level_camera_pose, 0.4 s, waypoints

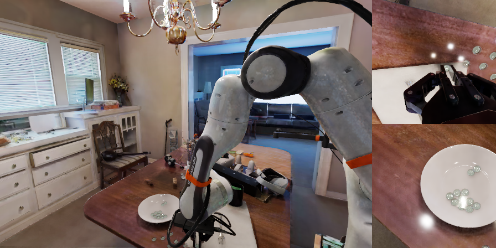R 46 605 601, 1 100 1, -95 1 32, 18. Camera 621, 0 20 98, 100 0 0
R511651400501600501405501532018

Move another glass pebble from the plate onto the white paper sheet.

R509653402500600500405500533000
